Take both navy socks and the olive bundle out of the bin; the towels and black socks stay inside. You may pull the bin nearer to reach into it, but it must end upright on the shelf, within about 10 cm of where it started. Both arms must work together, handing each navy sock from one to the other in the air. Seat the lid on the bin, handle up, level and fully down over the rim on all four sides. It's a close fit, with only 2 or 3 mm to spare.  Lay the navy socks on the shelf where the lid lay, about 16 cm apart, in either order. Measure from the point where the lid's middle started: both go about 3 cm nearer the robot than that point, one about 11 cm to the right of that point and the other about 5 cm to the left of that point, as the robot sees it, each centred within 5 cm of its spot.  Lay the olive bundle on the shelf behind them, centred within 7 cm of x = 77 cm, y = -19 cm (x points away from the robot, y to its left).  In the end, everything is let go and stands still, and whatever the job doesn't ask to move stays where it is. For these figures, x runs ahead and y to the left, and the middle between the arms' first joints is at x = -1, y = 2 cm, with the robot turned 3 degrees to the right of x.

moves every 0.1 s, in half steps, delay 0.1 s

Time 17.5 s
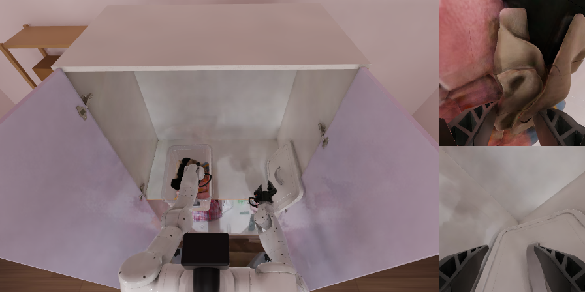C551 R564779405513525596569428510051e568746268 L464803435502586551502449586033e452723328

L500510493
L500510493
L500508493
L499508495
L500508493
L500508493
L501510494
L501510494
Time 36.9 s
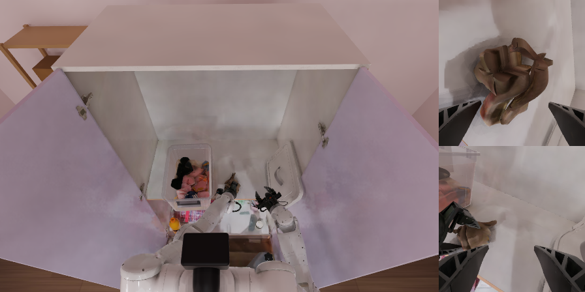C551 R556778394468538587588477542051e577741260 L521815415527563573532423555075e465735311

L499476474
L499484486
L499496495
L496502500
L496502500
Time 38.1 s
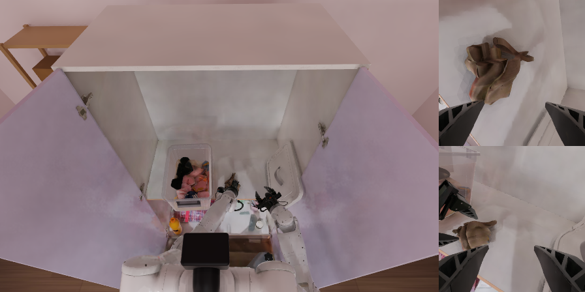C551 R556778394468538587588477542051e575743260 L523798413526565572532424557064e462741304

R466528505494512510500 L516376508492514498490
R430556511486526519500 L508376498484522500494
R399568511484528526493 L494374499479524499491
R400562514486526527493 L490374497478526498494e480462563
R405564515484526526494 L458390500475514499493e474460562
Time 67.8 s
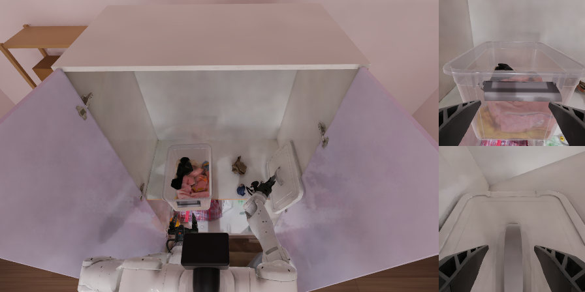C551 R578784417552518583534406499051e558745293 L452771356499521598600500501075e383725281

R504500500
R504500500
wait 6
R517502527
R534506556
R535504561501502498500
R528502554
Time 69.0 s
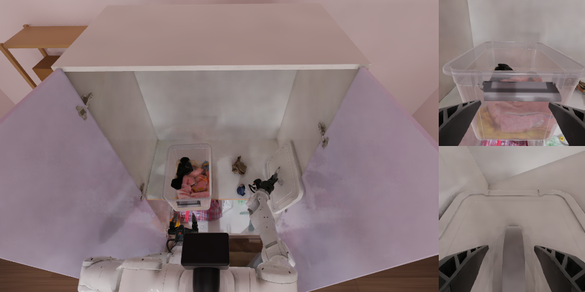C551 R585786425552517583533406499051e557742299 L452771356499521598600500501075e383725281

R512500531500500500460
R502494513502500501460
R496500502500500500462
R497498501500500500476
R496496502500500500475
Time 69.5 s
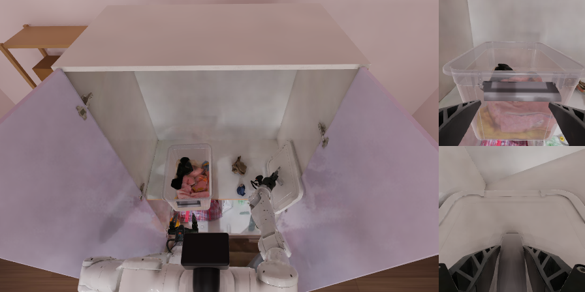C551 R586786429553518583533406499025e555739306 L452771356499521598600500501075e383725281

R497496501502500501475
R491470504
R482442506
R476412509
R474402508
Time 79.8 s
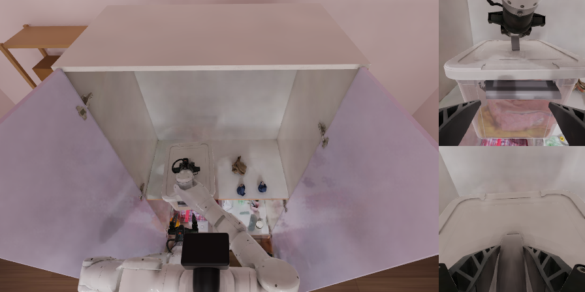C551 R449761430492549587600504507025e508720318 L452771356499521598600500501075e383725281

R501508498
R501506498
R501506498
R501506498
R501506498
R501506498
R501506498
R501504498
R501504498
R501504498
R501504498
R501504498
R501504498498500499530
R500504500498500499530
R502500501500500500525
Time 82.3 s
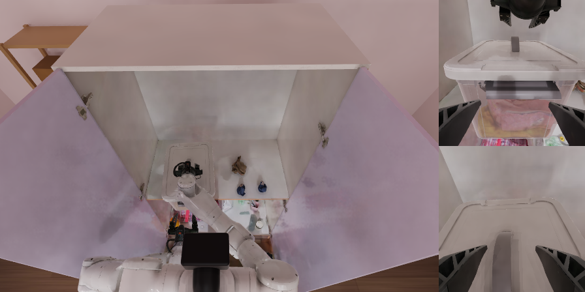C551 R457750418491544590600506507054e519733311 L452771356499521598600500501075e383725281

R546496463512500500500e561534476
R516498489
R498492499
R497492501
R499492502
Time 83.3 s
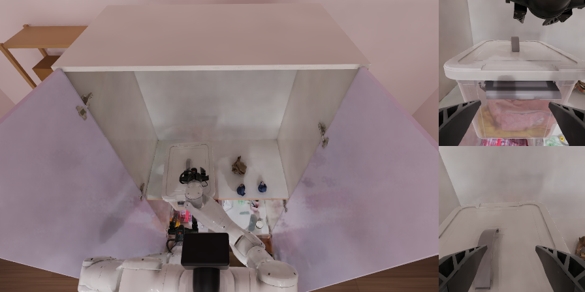C551 R462750413491539591600505508054e528739306 L452771356499521598600500501075e383725281

R499496502
R499496502
hold
hold
hold
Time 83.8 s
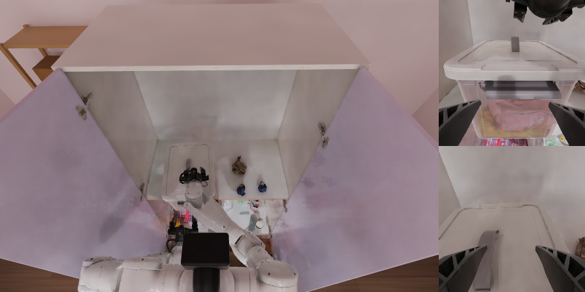C551 R462750413491539592600505508054e528739306 L452771356499521598600500501075e383725281

done
